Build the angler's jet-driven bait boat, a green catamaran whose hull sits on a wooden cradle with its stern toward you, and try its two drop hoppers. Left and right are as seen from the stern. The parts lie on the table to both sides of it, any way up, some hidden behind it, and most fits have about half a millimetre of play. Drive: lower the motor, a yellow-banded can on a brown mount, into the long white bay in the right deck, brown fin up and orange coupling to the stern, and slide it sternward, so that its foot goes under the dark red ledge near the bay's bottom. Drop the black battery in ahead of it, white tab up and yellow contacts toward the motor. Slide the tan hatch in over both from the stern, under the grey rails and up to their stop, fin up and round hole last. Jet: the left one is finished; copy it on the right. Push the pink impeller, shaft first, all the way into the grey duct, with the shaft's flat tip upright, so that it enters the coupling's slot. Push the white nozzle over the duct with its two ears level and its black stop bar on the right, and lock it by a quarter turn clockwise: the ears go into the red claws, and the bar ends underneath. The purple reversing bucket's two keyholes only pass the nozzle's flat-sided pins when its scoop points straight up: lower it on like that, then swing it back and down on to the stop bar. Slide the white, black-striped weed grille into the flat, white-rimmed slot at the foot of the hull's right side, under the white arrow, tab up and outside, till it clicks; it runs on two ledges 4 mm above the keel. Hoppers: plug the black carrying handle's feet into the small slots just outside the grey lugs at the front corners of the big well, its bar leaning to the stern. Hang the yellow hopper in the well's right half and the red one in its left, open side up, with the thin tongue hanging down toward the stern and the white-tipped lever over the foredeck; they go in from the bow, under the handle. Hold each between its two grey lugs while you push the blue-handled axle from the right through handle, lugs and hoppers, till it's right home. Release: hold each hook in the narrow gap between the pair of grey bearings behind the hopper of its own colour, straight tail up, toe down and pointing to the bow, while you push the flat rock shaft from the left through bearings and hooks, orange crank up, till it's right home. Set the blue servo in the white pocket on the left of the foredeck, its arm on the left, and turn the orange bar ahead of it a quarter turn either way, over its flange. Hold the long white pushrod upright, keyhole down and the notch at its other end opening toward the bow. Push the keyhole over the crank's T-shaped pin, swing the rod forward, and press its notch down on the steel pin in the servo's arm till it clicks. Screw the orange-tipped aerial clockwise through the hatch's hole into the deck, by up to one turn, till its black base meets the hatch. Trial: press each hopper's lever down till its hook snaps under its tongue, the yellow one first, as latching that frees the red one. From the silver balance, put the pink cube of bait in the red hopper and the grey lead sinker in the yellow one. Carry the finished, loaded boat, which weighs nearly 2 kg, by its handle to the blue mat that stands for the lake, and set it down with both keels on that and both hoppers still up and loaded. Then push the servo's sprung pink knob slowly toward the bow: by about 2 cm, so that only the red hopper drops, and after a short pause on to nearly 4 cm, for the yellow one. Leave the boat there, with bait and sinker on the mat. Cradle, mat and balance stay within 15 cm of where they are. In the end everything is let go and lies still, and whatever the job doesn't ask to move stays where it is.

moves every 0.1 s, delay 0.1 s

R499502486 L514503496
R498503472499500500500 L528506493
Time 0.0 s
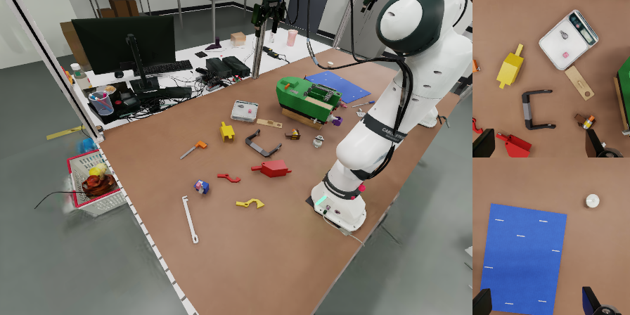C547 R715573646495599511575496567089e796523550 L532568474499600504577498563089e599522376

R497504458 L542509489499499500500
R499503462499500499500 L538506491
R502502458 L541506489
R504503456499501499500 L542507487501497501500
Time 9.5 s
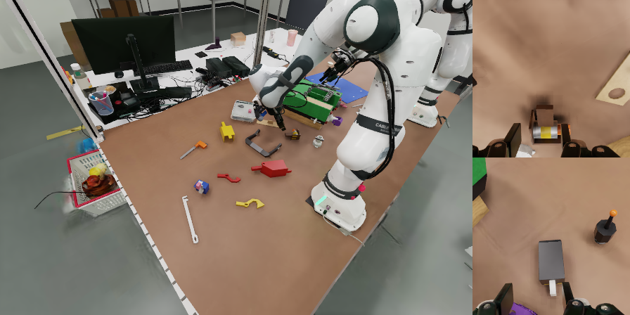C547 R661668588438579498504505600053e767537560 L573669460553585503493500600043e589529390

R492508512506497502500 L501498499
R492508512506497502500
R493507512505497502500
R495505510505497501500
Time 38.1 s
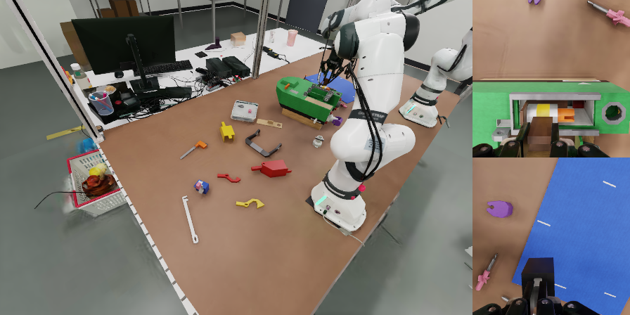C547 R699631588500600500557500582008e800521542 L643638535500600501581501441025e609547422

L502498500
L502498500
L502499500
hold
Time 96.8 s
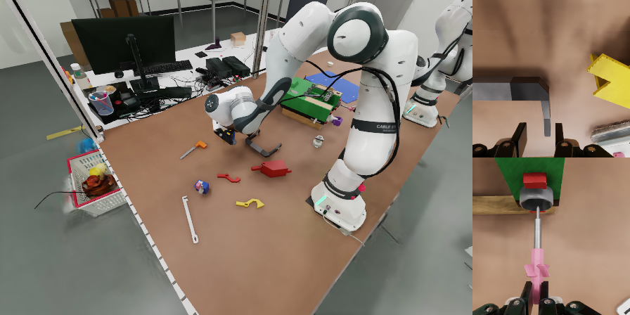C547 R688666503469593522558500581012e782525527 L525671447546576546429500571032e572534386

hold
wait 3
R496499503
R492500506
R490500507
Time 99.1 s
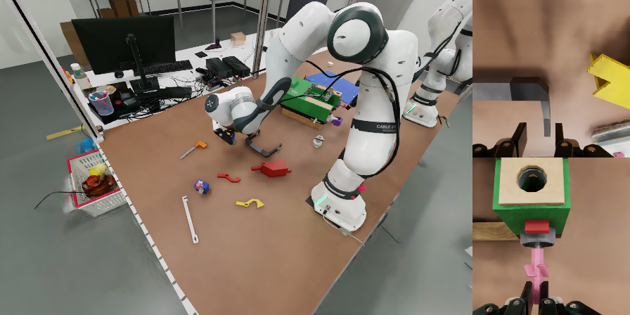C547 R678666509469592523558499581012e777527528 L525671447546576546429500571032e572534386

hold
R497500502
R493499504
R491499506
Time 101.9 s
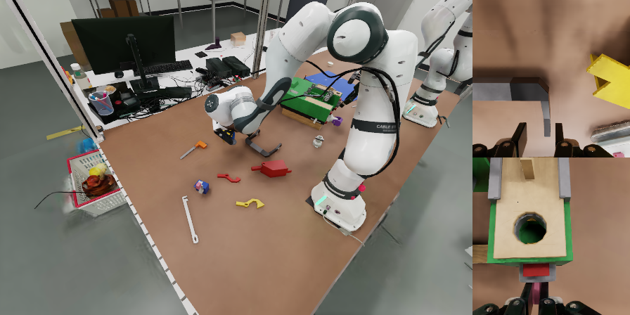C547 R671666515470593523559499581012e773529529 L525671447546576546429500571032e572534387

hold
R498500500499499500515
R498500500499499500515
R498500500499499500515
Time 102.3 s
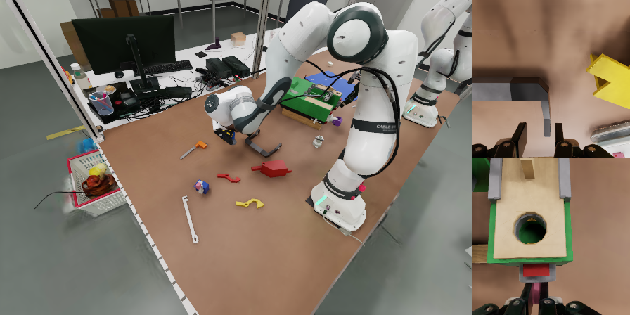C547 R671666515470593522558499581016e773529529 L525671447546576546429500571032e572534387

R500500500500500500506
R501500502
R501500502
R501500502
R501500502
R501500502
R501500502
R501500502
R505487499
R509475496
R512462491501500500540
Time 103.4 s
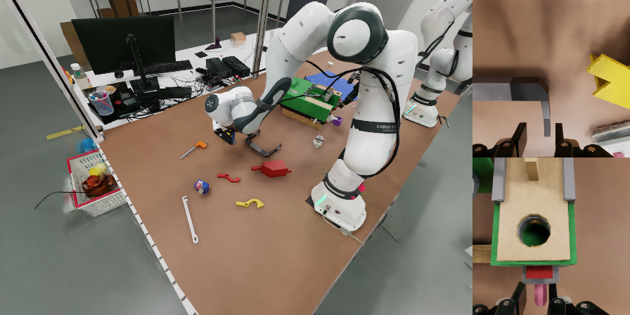C547 R670666515469593521558500582026e772529530 L525671447546576546429500571032e572534387

R515452486502498500540
R515456483504490499537
R515465481506483498528
R514476481508478497517
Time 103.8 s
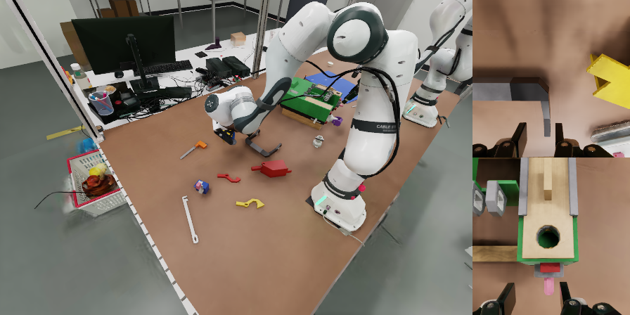C547 R670655512468592522555499584053e779526529 L525671447546576546429500571032e572534387

R512484480509476496508
R510487479510475495500
R507488478510474496500
R504487477510474496500
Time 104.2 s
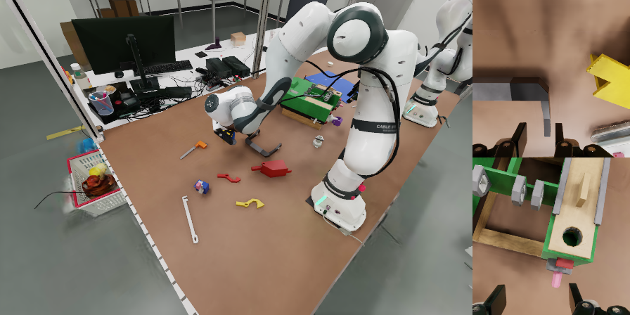C547 R671651507466592522534490593066e783525528 L525671447546576546429500571032e572534387

R501486477511474497500
R499487477512474497500
R498488476512474497500
R497489475512474497500
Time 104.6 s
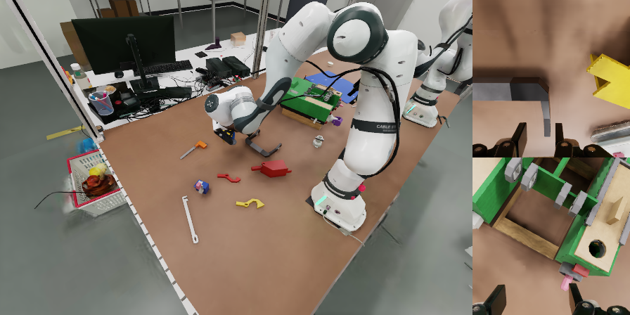C547 R670648502464591522509481598066e783525527 L525671447546576546429500571032e572534387

R495491475512474497500
R494493474513474497500
R493496474513474496500
R492497473513474496500
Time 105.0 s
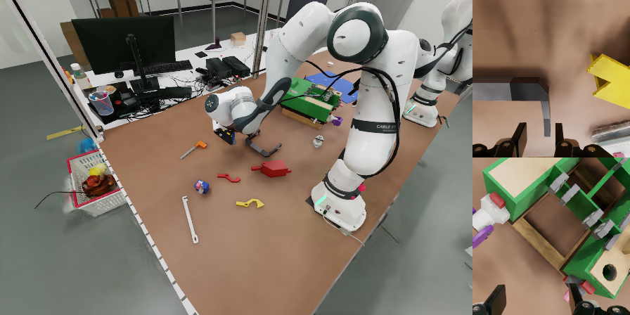C547 R668645497461589522485470594066e783525526 L525671447546576546429500571032e572534387

R491498472513474496500
R491498472513475496500
R491499472513475496500
R491499472513475497500
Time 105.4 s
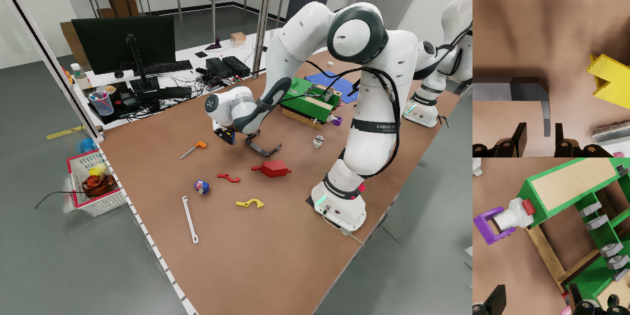C547 R665644491459588523461460583066e780526525 L525671447546576546429500571032e572534387

R490499472513475497500
R490500472513475497500
R490500471513475496500
R490501471514475496500
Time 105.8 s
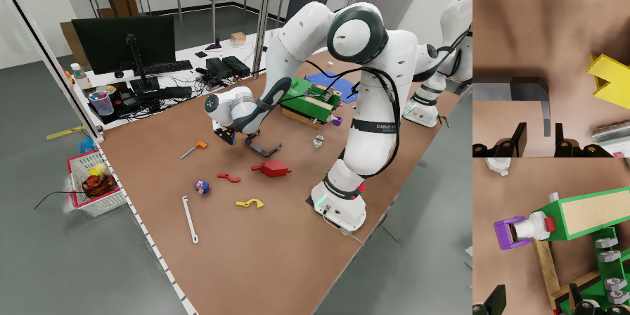C547 R662644485456587523442453566066e777528524 L525671447546576546429500571032e572534387

R490501471514475496500
R489501470514475497500
R489502470514475497500
R489502470514475497500
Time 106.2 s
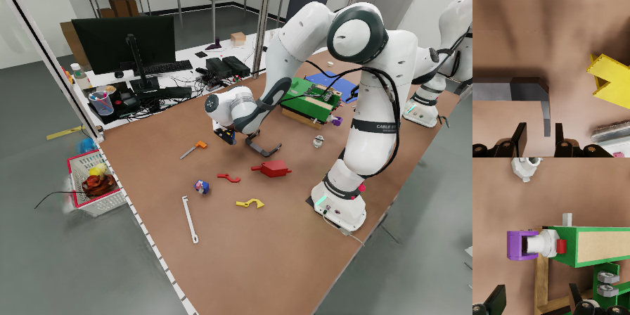C547 R659644479453585523427448543066e773530522 L525671447546576546429500571032e572534387

R489503471514475497500
R489503471515475496500
R489504471515476496500
R489504470515476497500
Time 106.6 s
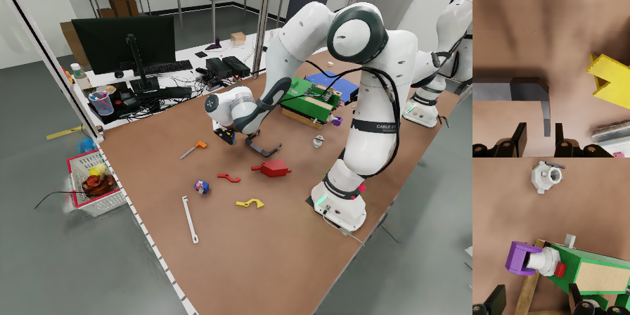C547 R655645473451584523417447517066e769532520 L525671447546576546429500571032e572534387

R489505469515476497500
R489506469515476497500
R489506469515476497500
R488506470515476497500
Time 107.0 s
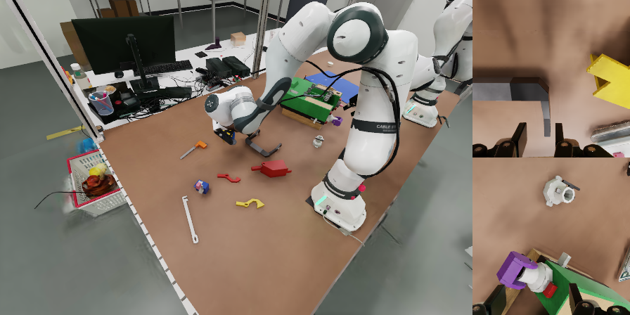C547 R652646468449582524415449493066e765535518 L525671447546576546429500571032e572534387

R488507470515476497500
R488508470516476497500
R488509470516477497500
R488510470516477497500
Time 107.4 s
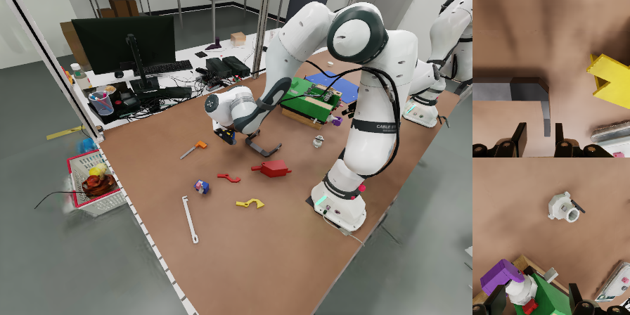C547 R648648462446580524418456463066e761539516 L525671447546576546429500571032e572534387

R488510469516477497500
R488511470516477497500
R488512470516477497500
R488514471516477497500
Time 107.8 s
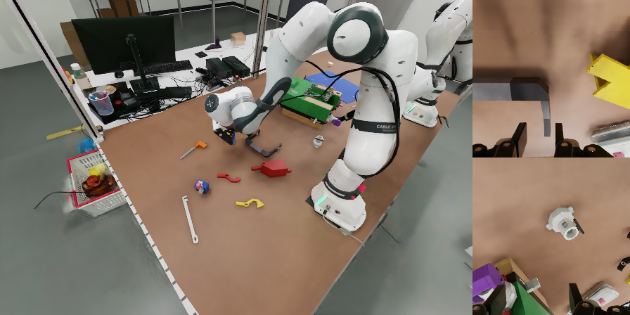C547 R644651457443579524428466440066e756543513 L525671447546576546429500571032e572534387

R488515471516477497500
R487517472516477497500
R487518473517478497500
R487521474517478497500
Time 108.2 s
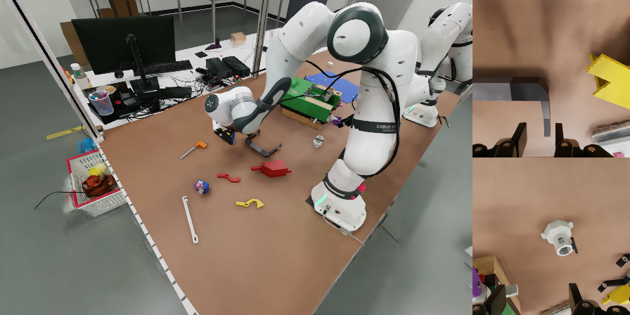C547 R640656453441577524442480421066e752549511 L525671447546576546429500571032e572534387

R487523475517478497500
R491518479512484498500
R492517482508489499500
R493515484506492500500
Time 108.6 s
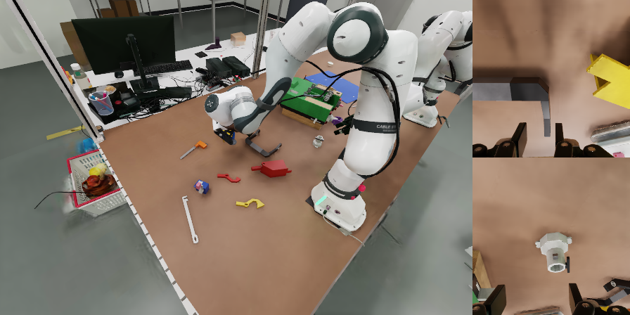C547 R636662450440576524457494410066e748555509 L525671447546576546429500571032e572534387

R494514485504493501500
R496514485503494501500
R497512485503495501500
R498510484502495501500
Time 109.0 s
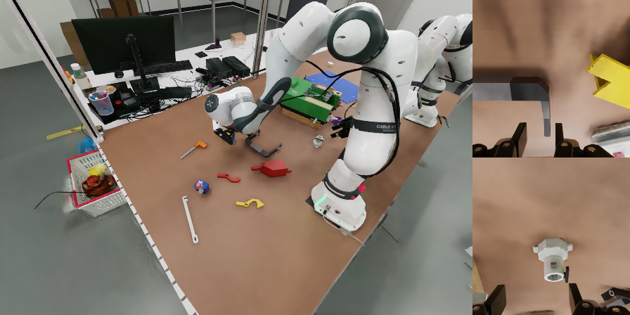C547 R633667450439575525461499408066e745558507 L525671447546576546429500571032e572534387

R499509483502495501500
R499509484501496501500
R499509484501496501500
R500506484501496501500
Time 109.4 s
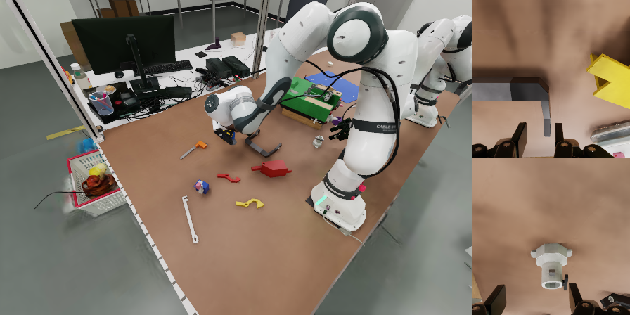C547 R632669450439575525462500407066e744561507 L525671447546576546429500571032e572534387

R501503484501496501500
R503501484500496501500
R503500485500497501500
R504500485500497501500
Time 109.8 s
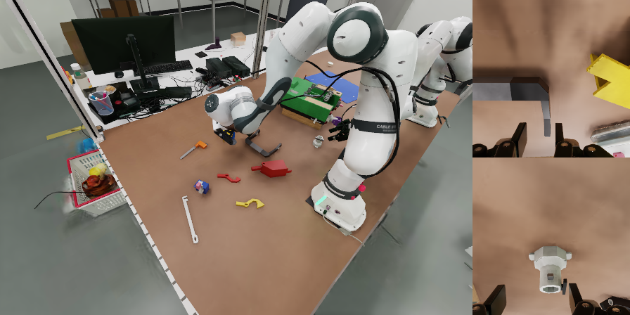C547 R631671449439575525463501407066e744562506 L525671447546576546429500571032e572534387

R504500485500497501500
R504500487500497501500
R502501491
R500501496
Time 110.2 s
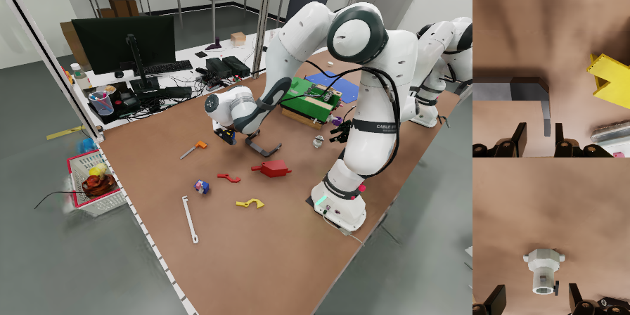C547 R632671446438574524465501406066e744562505 L525671447546576546429500571032e572534387

hold
hold
hold
hold
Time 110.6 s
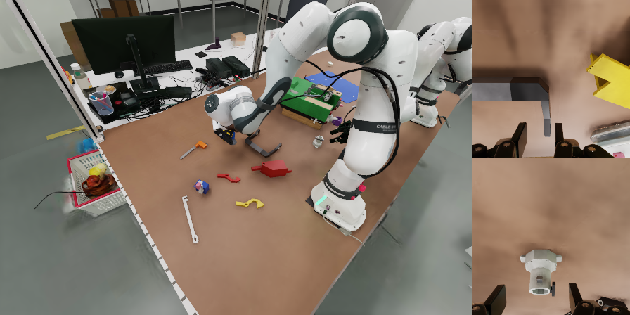C547 R632671446437574524466501406066e744563504 L525671447546576546429500571032e572534387

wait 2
R492509504
R483517507499502500500
R477524510
R475526510
R477524507500502500500
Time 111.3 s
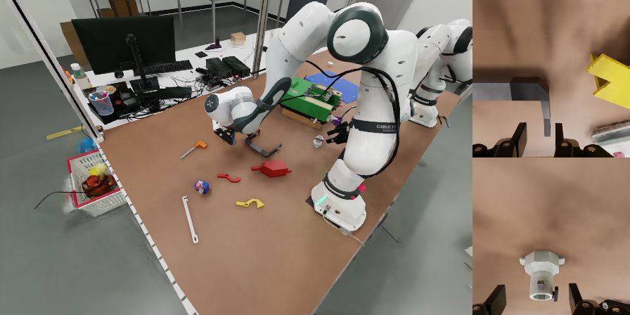C547 R629675448437574524465501406066e742566504 L525671447546576546429500571032e572534387

R481519505
R484515502
R487511501
R489508501
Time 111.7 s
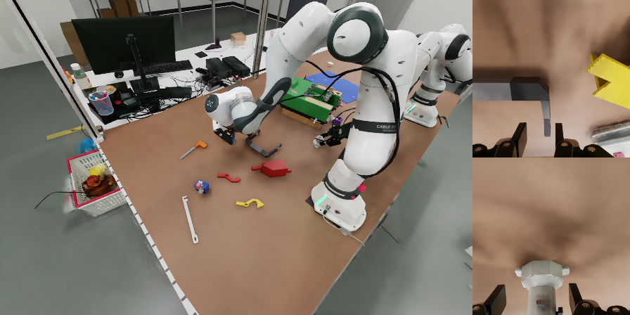C547 R624680450438574525462500407066e739572504 L525671447546576546429500571032e572534387

R490507501
R491507501
R491507501
R492507501
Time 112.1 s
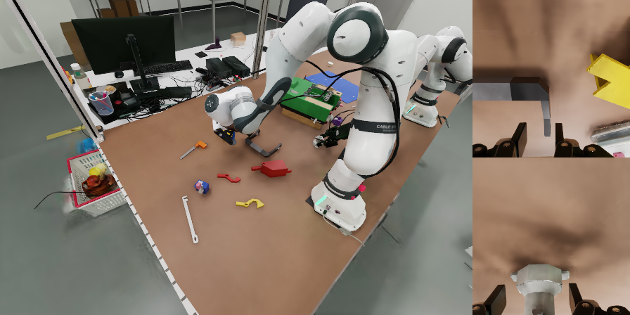C547 R621683451438574525462500408066e738576504 L525671447546576546429500571032e572534387

R494504501
R496502500
R497500500
hold
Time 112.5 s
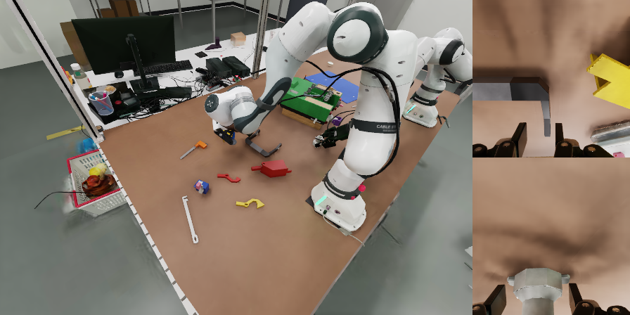C547 R620685451438574525462500408066e737578503 L525671447546576546429500571032e572534387

hold
hold
hold
hold
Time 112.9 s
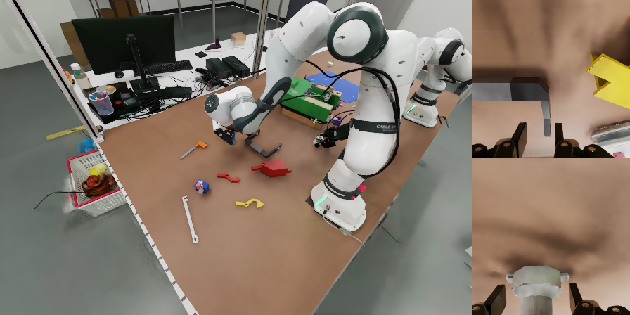C547 R619684451438574525463501407066e737578503 L525671447546576546429500571032e572534387

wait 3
R500500500
R499499499
hold
hold
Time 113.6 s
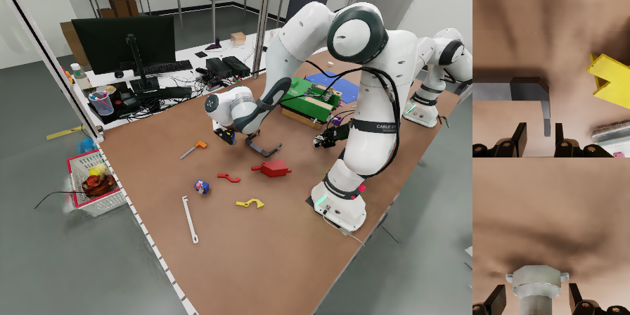C547 R619684451438574525463501407066e737579503 L525671447546576546429500571032e572534387

R500500500500500499460
R501501500500500499460
R501501500499500499460
R501501500499500499460
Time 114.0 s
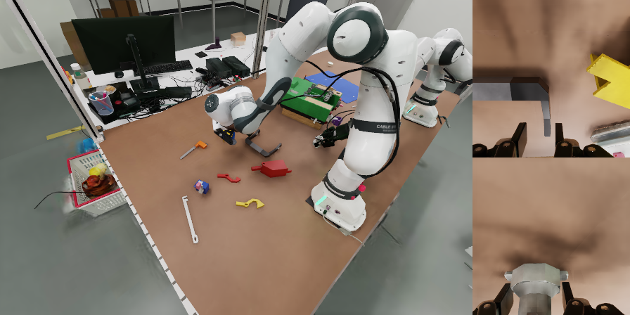C547 R619684451438574525464501407049e737579503 L525671447546576546429500571032e572534387

R501500500500500499460
R501500500500500500460
R501500500500500500460
hold
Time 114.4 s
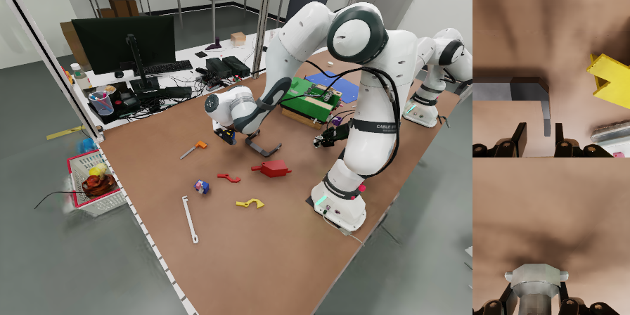C547 R619684451438574525464501407045e737579503 L525671447546576546429500571032e572534387

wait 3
R501485500
R501469500
R501454501
R502443502
R505455505
R508471508
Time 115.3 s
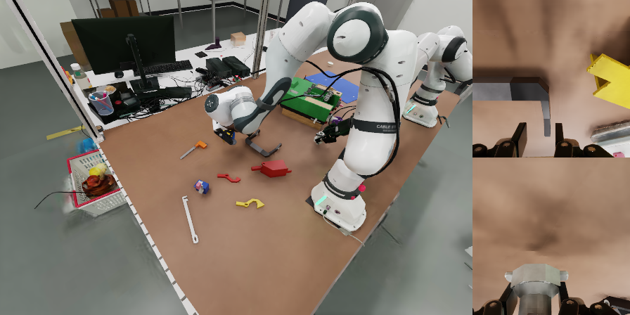C547 R617676449437574523464499407045e738575504 L525671447546576546429500571032e572534387

R511487509490516503490
R511496509477531508490
R510497508467543512490
R509496508463549515490
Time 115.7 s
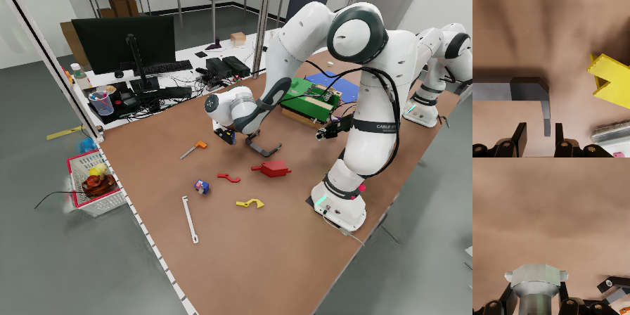C547 R617670449437575522450484415045e739572505 L525671447546576546429500571032e572534387

R507494508462551516490
R506493508462552517490
R505492507461553517490
R504490506461553517490
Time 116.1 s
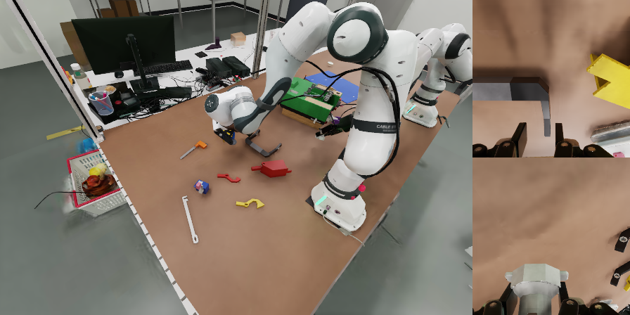C547 R618671449438576522423448462045e739572504 L525671447546576546429500571032e572534387

R503489505461553518490
R502489505461553518490
R502490505461553518490
R502491504460553518490
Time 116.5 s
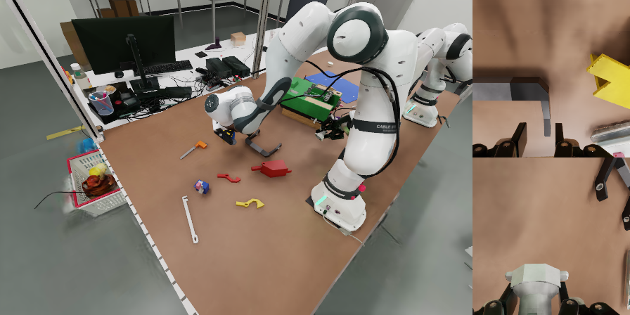C547 R618671450439576523427435520045e740571503 L525671447546576546429500571032e572534387

R501491504460552518490
R501491503460552519490
R501491503460551518490
R502491503460551518490
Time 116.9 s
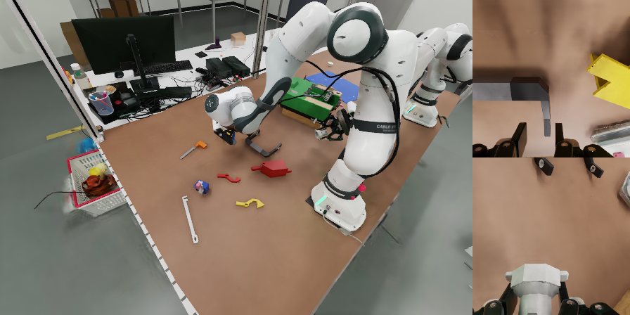C547 R618671450439576523471451582045e741571502 L525671447546576546429500571032e572534387

R503491503460551518490
R504492504460552518490
R505493505473537512490
R506493505485522507490
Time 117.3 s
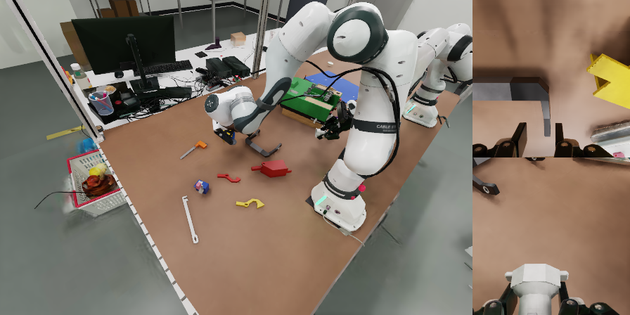C547 R617670449438575523523489597045e741570501 L525671447546576546429500571032e572534387

R519475512494511503490
R531457519498506502490
R546444527500504502490
R557437534501504501490
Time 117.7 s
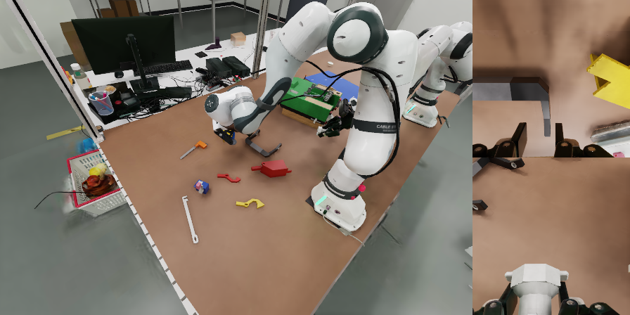C547 R618668450438575524535499594045e743568501 L525671447546576546429500571032e572534387

R550453531502503501490
R556459536502504501490
R561463539502504501490
R563468540502504501490
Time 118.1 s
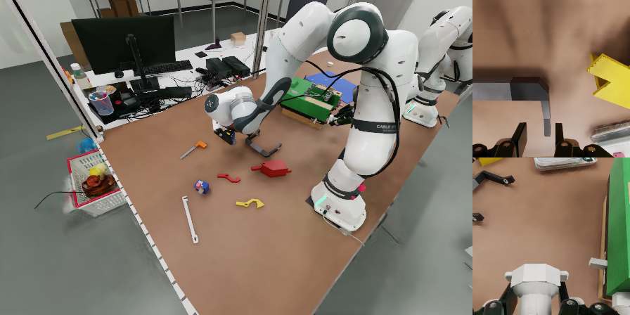C547 R628652455437574525537500593045e752551505 L525671447546576546429500571032e572534387

R562470540502504502490
R559473539503504502490
R545480531503503502490
R544484531503503502490
